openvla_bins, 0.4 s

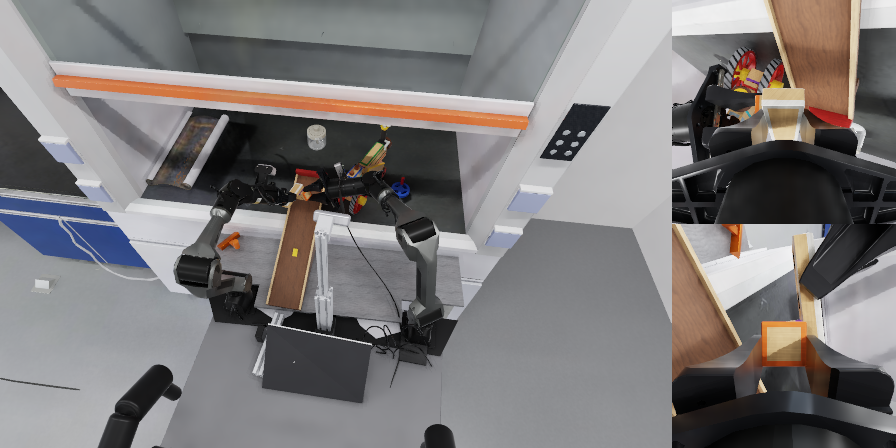R -88 -103 1232, -91 10 39, -34 -71 -61, 31. L -154 -91 1210, 62 -2 78, -77 -18 61, 31. Camera 1108, 1 -58 -82

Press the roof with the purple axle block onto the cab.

127 128 129 128 128 128 46 130 129 127 128 129 129 48
